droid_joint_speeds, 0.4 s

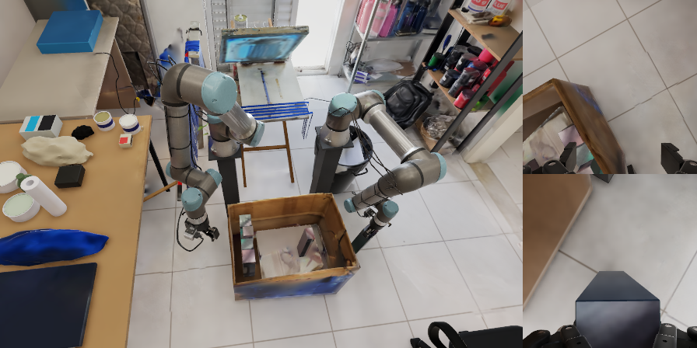R joints -75 2 108 -195 -92 -16, -323 -497 -481, 7 5 -100, 52 -86 -1, 64. L joints 236 -59 135 -166 -90 175, -421 398 -106, -1 0 -100, 48 88 0, 87. Camera -1037 220 1119, 60 -7 -79, -12 -99 0

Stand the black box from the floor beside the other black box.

[-0.17, -0.77, 0.45, 0.30, -0.01, -0.09, 0.73, 0.00, 0.00, 0.00, 0.00, 0.00, 0.00, 0.00]
